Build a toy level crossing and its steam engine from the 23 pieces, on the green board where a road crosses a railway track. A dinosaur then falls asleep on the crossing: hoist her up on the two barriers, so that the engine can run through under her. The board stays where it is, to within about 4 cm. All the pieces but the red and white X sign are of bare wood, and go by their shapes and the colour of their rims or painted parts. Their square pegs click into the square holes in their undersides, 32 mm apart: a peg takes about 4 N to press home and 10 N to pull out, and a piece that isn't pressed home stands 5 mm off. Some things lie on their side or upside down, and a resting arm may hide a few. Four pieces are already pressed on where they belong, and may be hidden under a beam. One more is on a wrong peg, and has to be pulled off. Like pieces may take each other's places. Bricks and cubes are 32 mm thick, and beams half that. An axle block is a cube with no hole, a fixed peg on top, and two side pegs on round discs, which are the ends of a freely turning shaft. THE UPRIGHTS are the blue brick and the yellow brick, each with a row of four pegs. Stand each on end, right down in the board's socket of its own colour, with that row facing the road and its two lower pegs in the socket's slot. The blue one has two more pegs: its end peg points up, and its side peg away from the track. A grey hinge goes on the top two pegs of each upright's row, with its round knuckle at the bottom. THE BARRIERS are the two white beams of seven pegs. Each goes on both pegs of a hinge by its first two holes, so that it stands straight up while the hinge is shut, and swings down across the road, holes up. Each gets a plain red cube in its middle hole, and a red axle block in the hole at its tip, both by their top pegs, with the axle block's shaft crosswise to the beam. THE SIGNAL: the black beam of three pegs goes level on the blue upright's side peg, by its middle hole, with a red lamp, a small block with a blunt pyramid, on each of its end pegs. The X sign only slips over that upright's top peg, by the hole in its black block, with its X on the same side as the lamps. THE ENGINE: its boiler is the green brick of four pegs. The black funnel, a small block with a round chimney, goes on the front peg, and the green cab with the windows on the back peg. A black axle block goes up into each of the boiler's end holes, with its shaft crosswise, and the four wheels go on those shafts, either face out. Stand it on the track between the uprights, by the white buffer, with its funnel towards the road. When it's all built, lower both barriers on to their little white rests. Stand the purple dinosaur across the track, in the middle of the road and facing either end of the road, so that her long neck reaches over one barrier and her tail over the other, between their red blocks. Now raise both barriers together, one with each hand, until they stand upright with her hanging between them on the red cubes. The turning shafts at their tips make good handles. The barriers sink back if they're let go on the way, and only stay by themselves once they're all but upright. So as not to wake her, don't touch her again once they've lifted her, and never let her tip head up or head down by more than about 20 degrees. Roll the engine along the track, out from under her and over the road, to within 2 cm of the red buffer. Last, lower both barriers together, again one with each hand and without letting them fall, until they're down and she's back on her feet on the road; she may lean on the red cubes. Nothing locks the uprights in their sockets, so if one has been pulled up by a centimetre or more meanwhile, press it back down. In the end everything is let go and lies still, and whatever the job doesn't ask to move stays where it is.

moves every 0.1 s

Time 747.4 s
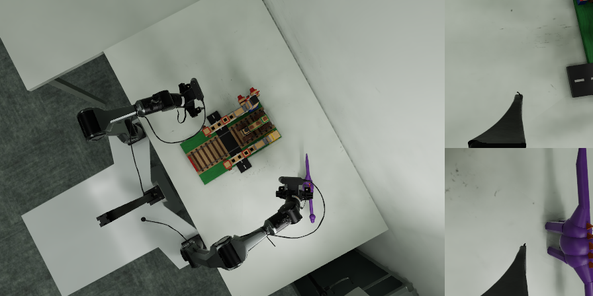C588 R578802221532589533594466501074 L473800312546586521541501409077

R529505488503494494500
R524504492503495495500
R520502494503497496500
R516502497502498496500
R514503499502499497500
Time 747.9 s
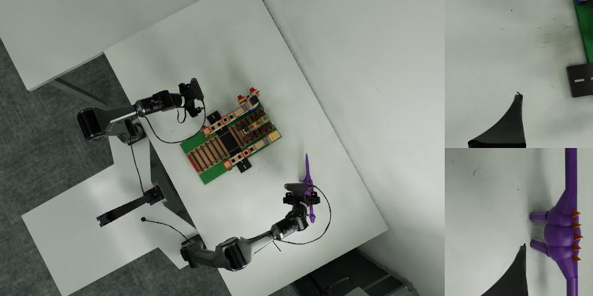C588 R586805216534587535592462507074 L473800312546586521541501409077

R513503501502499497500
R512503501503500498500
R511503500503500498500
R511503500503500498500
R511502500502500498500
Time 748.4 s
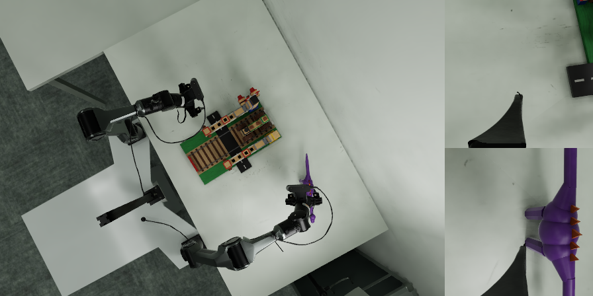C588 R589807215534587536591460510074 L473800312546586521541501409077

R508500502502501498500
R506499503503501498500
R505498503503501498500
R504498503
R503499502
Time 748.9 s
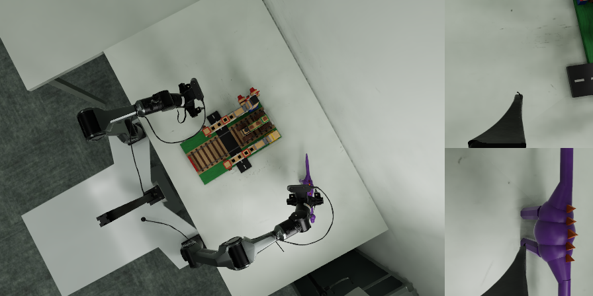C588 R590807215536586536590458510074 L473800312546586521541501409077

R502499502
R502500501
hold
hold
hold
